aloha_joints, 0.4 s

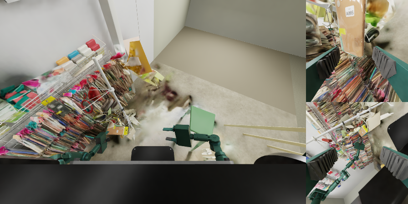R joints -119 105 110 -94 66 75 5, 245 -97 881, 20 88 -44, -56 -27 -79, 80. L joints 80 90 -45 7 129 37 -100, 303 439 595, 68 -3 -74, -74 0 -68, 61. Torso joints 83. Base. Camera 60 -1 1635, 51 0 -86, 0 -100 0
[1.403, 1.564, -0.783, 0.122, 2.249, 0.650, -1.750, 0.76, -2.075, 1.835, 1.922, -1.647, 1.154, 1.306, 0.090, 1.00, 0.083, 0.000, 0.000, 0.000]

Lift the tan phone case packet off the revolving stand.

[1.372, 1.564, -0.812, 0.122, 2.277, 0.629, -1.743, 0.75, -2.089, 1.842, 1.918, -1.718, 1.138, 1.331, 0.143, 1.00, 0.064, 0.000, 0.000, 0.000]
